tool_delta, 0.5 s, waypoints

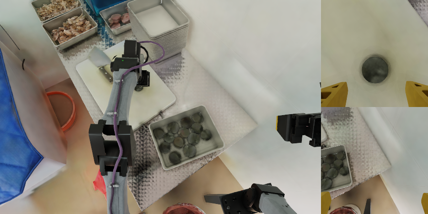R 336 392 163, -1 76 65, 100 -5 7, 93. L -101 657 448, -1 91 42, 100 2 -2, 57. Camera 750, 0 90 44, 100 0 0

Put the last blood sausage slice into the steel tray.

R500500500500500500500 L508499506498504501501
